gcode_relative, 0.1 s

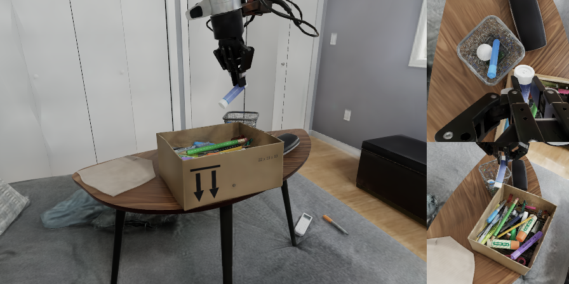R 664 144 216, 2 -25 -97, -100 -7 0, 19. Camera 36 595 309, 82 -48 -32, -52 -86 -4

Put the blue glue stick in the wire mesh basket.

G91 G1 X5.1 Y-5.6 Z-0.4 A-2.1 B-0.4 C3.5 S0.2
